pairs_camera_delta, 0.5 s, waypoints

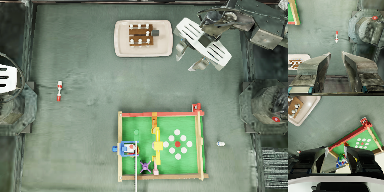R 116 -92 651, -25 34 91, 75 65 -4, 35. L -308 -18 527, -1 18 98, -100 0 -1, 20. Camera 858, 2 -18 -98

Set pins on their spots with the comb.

R: position x=-48 y=-118 z=+119 rotation rx=-9.2 ry=-1.8 rz=+37.0 grip=+1 | L: position x=+0 y=+0 z=+0 grip=+1
